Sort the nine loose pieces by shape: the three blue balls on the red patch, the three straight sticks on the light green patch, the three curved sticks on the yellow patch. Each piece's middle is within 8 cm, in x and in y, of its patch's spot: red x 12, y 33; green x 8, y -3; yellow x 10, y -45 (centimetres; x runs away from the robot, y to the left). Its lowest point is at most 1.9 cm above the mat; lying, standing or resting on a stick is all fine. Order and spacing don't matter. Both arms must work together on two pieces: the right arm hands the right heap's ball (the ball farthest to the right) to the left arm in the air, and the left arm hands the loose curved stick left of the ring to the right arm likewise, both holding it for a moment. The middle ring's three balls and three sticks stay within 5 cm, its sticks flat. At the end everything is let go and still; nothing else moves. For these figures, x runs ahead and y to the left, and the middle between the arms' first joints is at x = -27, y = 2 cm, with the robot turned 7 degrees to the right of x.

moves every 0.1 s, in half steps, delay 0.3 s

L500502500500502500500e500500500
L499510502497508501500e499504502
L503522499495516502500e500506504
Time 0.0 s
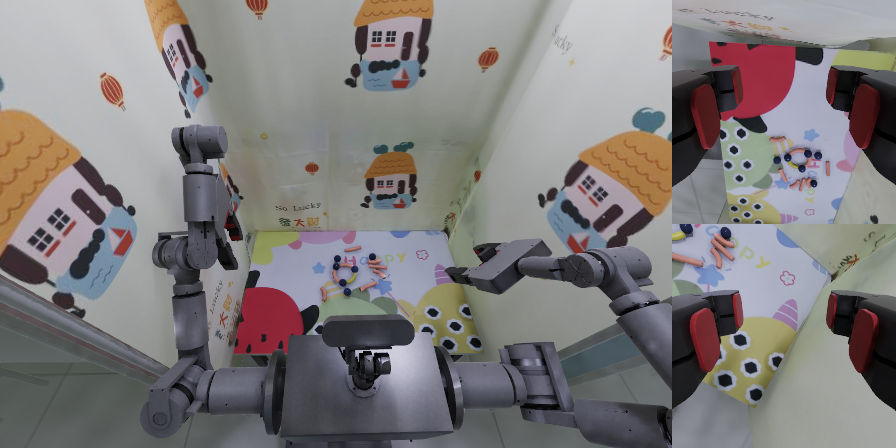C550 R610704375498582557581468549106e633612247 L406705389500600499497501600106e415637340

L509534500493524501500e503514508
L510542498490534502500e501516507
L509552495488542503500e502518510
L513560495486548502500e505524513
L516568494484556501500e505530513
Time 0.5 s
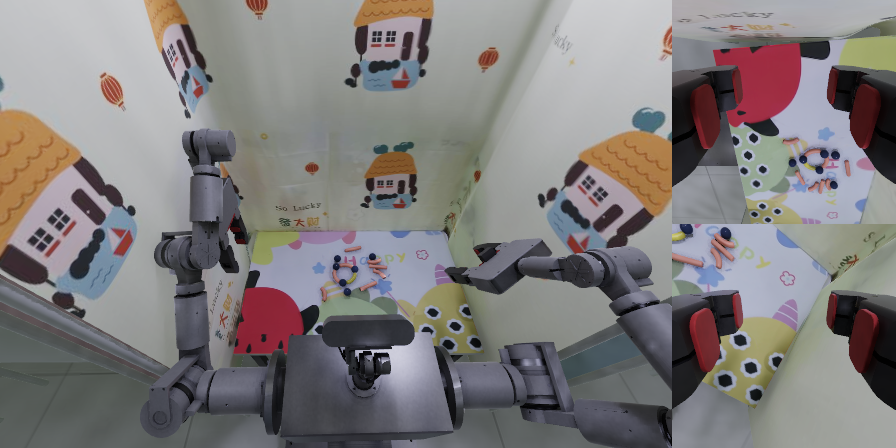C550 R610704375498582557581468549106e633612247 L408710388498600494513507599106e416639341

L520572496485564499500e502532514
L523576498483570499500e498534514
L526578497483574499500e496534514
L534580498484580497500e491532514
L540582504486584493500e483530512
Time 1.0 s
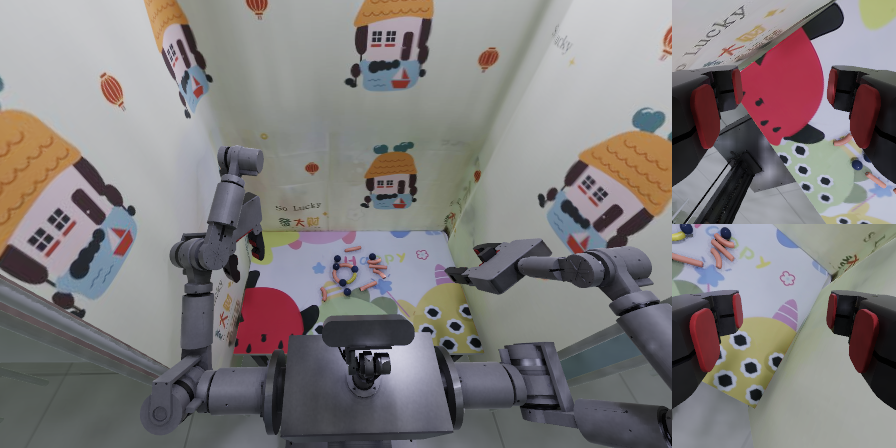C550 R610704375498582557581468549106e633612247 L413727386491598482560519577106e419644344

L547580509487588490500e487534514
L556578509488588488500e500538513
L566576511489588486500e507540512
L580572514492590485500e510542511
L589566513495588482500e506540510
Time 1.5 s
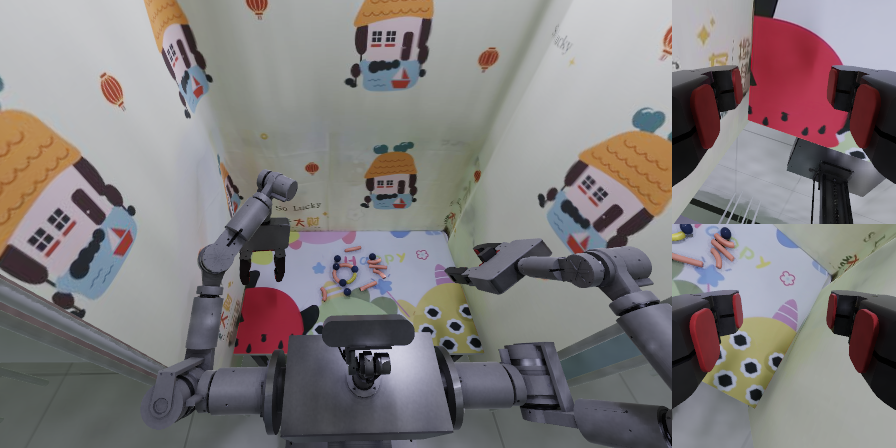C550 R610704375498582557581468549106e633612247 L425748385481596479597521510106e420654347

L599558511496584480500e505540509
L603550511499580479500e507540508
L605542508501574479500e503538508
L606532506503568479500e502534505
L601522506505560480500e505532504
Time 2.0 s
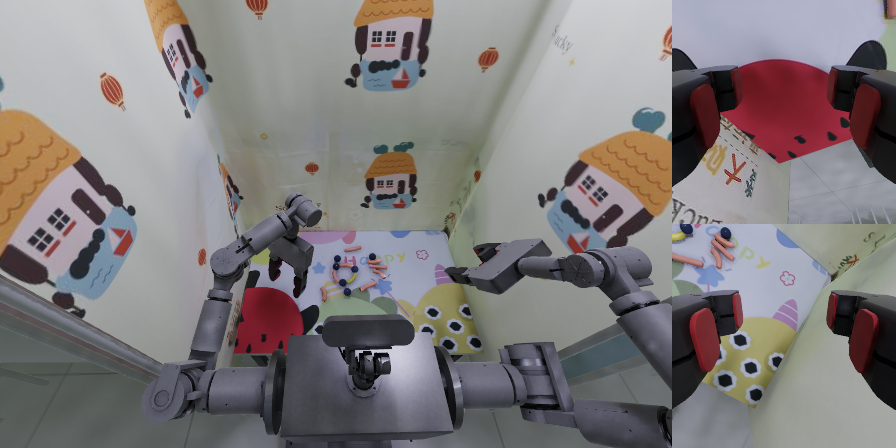C550 R610704375498582557581468549106e633612247 L448765387483598488575505434106e422664350

L594514503507552481500e503528504
L581508503506544483500e498524504
L565502502504534486500e502520501
L547500503505524489500e502514501
L527500504503512493500e497508501
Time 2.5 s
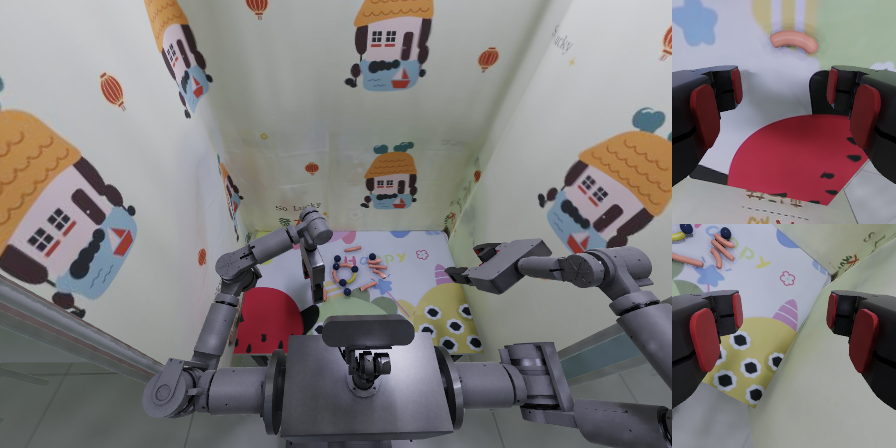C550 R610704375498582557581468549106e633612247 L474771387497600497526498404106e423672351

L506500505e500504500
L499500506
L497500505
L497500505
L496500505
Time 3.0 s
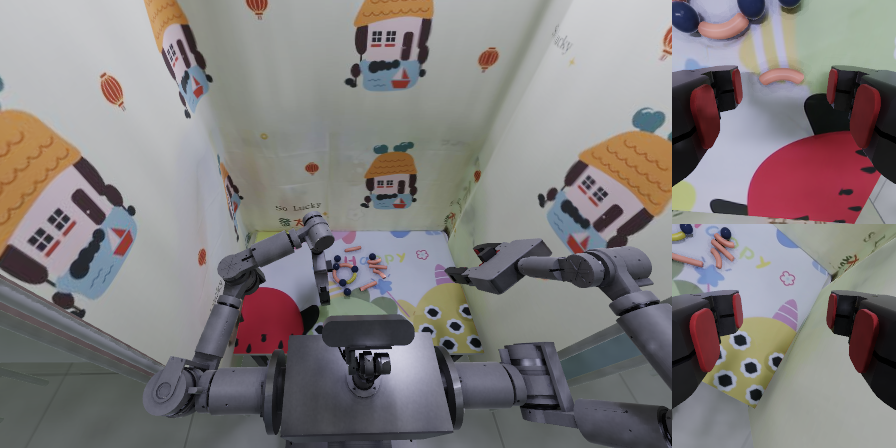C550 R610704375498582557581468549106e633612247 L484772386504600500510499401106e423675351

L496500505
L498500504
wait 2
L496526503501498503500e507506499
L491574505499492506500e513518500
L489584504498490508500e514520498
L496546500498494504500e510512498
L500510500
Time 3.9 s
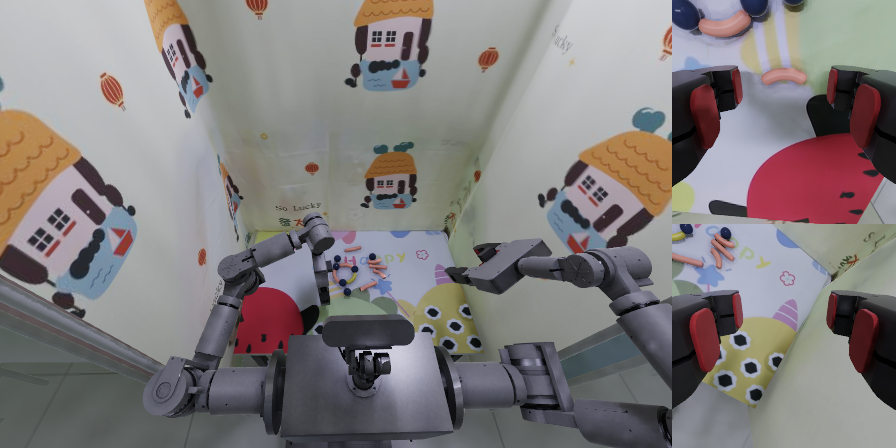C550 R610704375498582557581468549106e633612247 L483776387503600500512500401106e423675351

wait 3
L501502498
L500504500
hold
L500502500
L501504498
L501504498
L500504500
hold
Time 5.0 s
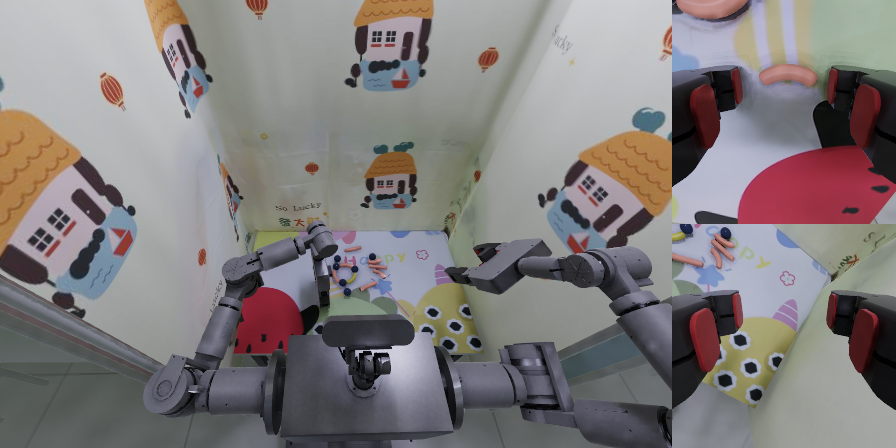C550 R610704375498582557581468549106e633612247 L482785388500600500516500401106e425678351

L500504500
L500504500
L500504500e500490500
Le500490500
L500500500500500500500
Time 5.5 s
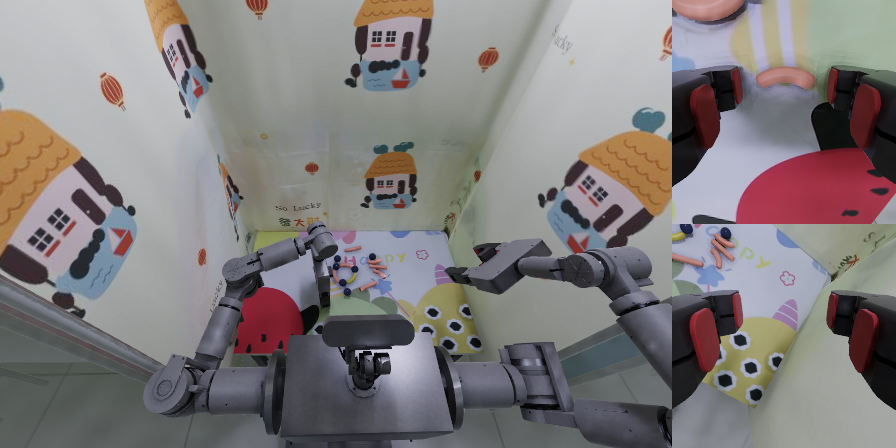C550 R610704375498582557581468549106e633612247 L482785387500600499516499401106e425679351

L500500500
hold
hold
L500498500500500500460
L500498500502498501460
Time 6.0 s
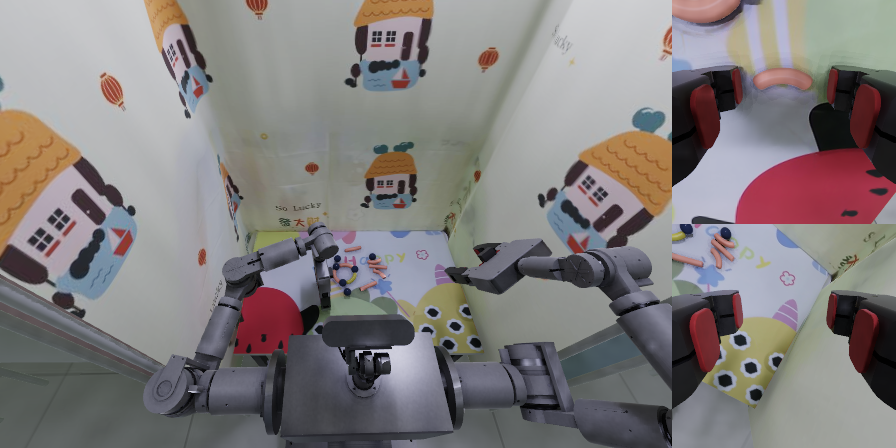C550 R610704375498582557581468549106e633612247 L483786387500600499515499401106e425678351

L500500500502498501460
L500500500500500500460
L500500500500500500460
L500500500500500500460
L500502500500500500460
L500504500
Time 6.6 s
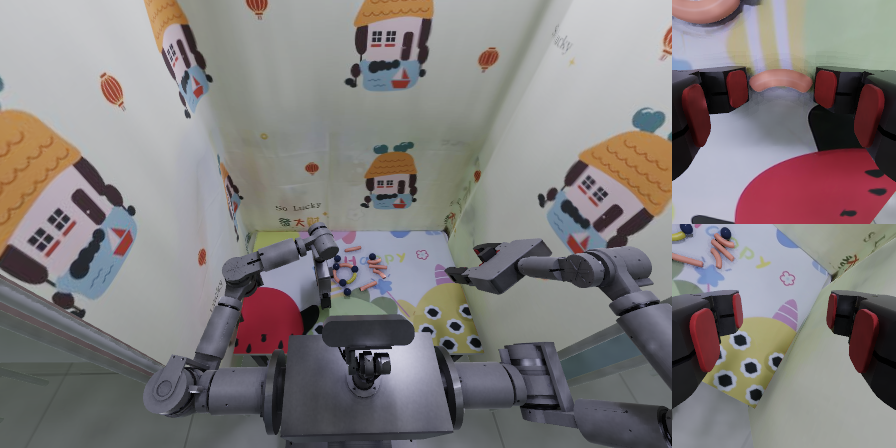C550 R610704375498582557581468549106e633612247 L483785386500600499515499401056e425678351

L500506500
L500504500
L500494500
L500484500
L500466500e504470497
L500450500e506460496
L500446500
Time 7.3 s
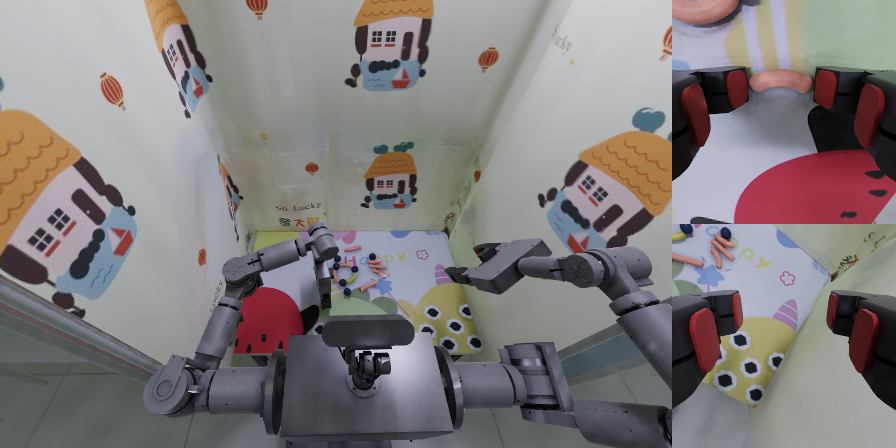C550 R610704375498582557581468549106e633612247 L483785386500600499515499401056e425677351

L500446500
L500468500
L500490500
hold
hold
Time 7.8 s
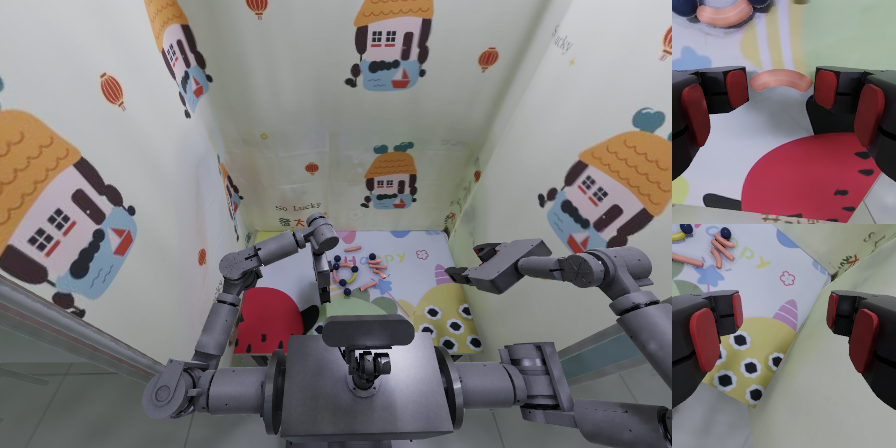C550 R610704375498582557581468549106e633612247 L483773387500600500516500401056e426670350

Le502500501
L503500499500496500490e500502500
L509498495499492497490e499504502
L512496494498488495490e496508503
L514494493498482495490e496510503
L517494493498478495490e497512501
L520492490496476494490e496512503
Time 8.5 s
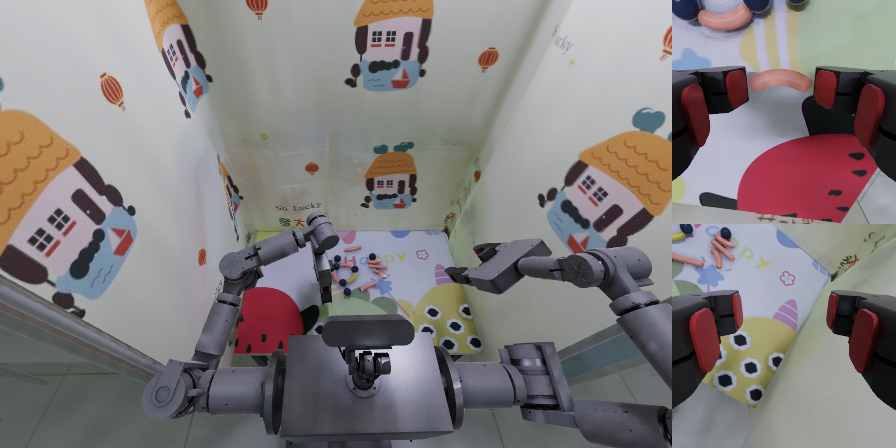C550 R610704375498582557581468549106e633612247 L484772386502600499519499402055e426670350

L521490488494472493490e495514502
L523490489495468491490e492518503
L525488490494466490490e489522504
L525486490492464489490e491522505
L524486491492460489490e489522504
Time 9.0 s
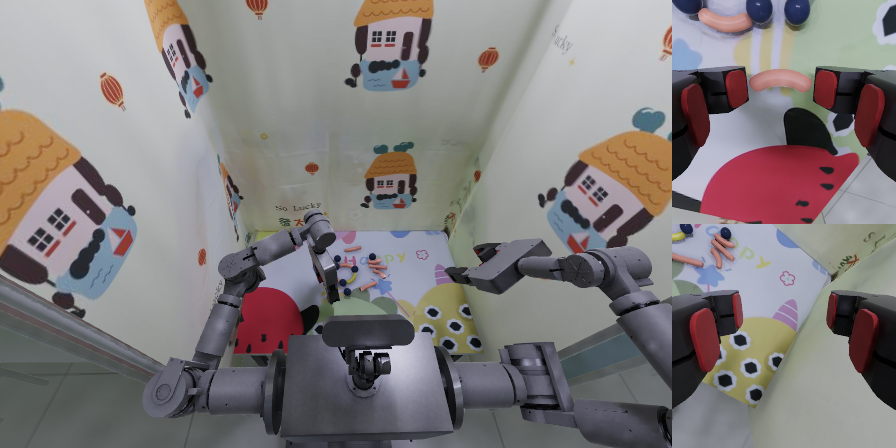C550 R610704375498582557581468549106e633612247 L489770384508600497540494409055e424673351

L525484490490456489490e489524504
L524482491487454490490e490526502
L522480495485452489490e492526503
L519480498485450489490e488530501
L519480498483450490490e488532501
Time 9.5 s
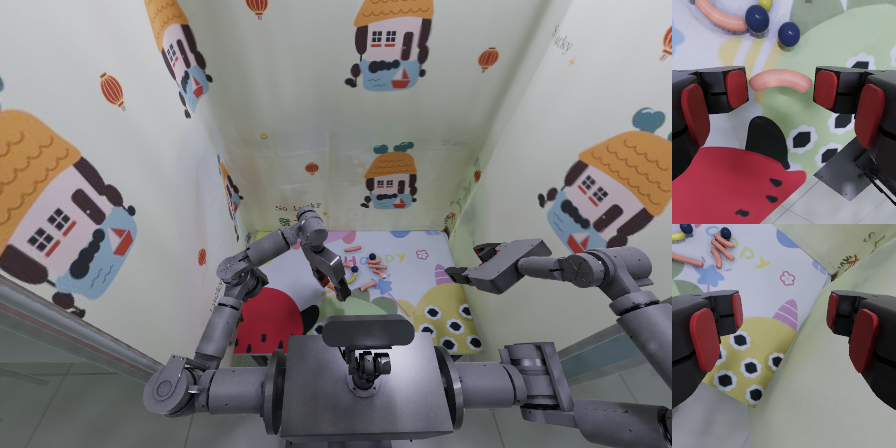C550 R610704375498582557581468549106e633612247 L496766381519598494568482429055e421679352

L515480501481448489490e491530500
L513480502480446491490e487532500
L510480502478446490490e489532499
L508482506477446489490e487534498
L505484509474444490490e490534498
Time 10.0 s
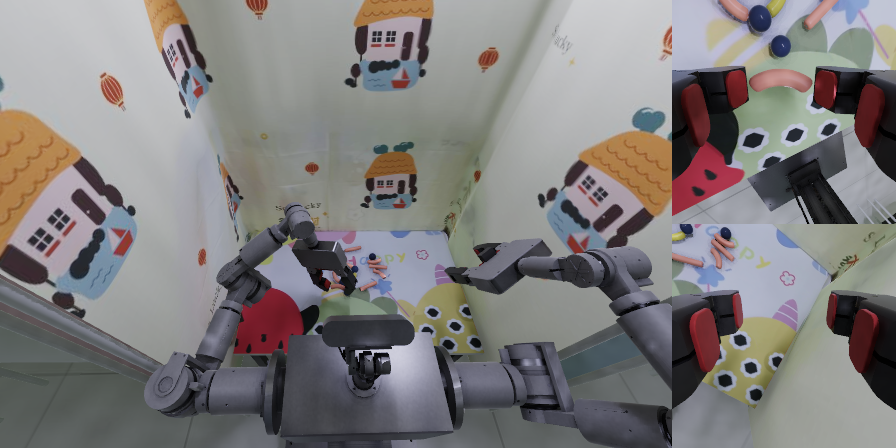C550 R610704375498582557581468549106e633612247 L501760380532594491590466471055e418686352

L502484510473444492490e491534496
L499486511473446492490e491534496
L497488512471448491490e491534496
L492490512469448492490e492532494
L490492511470450493490e492530494
